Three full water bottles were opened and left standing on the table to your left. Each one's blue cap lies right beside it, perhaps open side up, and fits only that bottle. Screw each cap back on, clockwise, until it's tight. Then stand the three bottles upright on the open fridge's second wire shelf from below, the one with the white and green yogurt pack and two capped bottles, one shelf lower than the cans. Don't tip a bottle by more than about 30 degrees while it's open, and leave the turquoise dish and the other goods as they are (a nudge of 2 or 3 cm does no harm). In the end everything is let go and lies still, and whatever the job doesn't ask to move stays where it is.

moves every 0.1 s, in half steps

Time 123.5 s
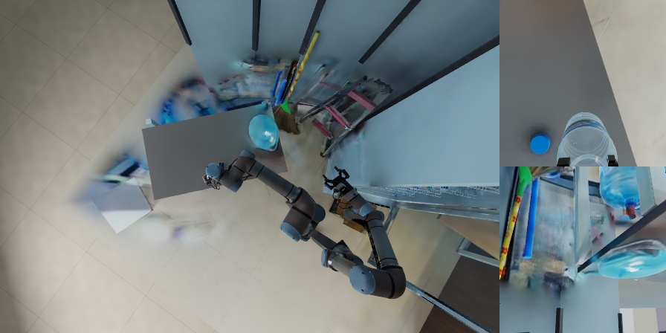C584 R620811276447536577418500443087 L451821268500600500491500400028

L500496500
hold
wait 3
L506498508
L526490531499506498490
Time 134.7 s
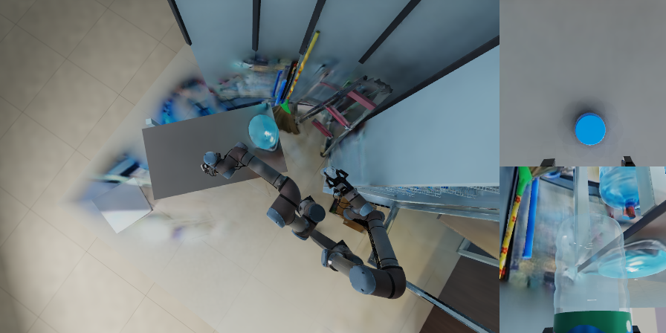C584 R620811276447536577418500443053 L440853287500600500490500400050

L495504494
L498502497
hold
hold
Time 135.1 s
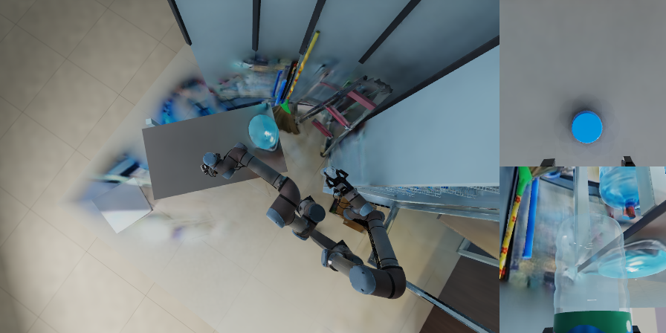C584 R620811276447536577418500443053 L440853287500600500491500400050

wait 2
L511530501
L534582499
L549610495
L546594498
L536562498
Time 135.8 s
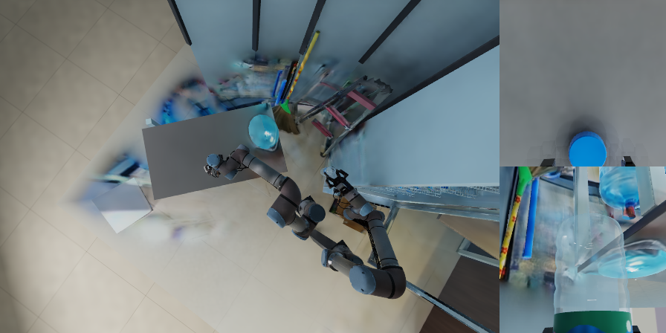C584 R620811276447536577418500443053 L444864286500600500490500400050

L522534499
L513516500
L508506501
L506500501
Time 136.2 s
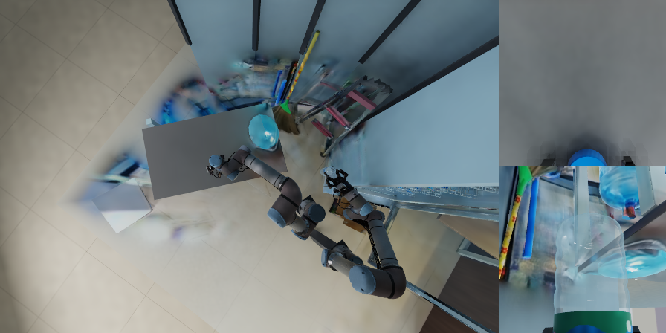C584 R620811276447536577418500443053 L446867286500600500490500400050

L504498502
L501496502
hold
hold
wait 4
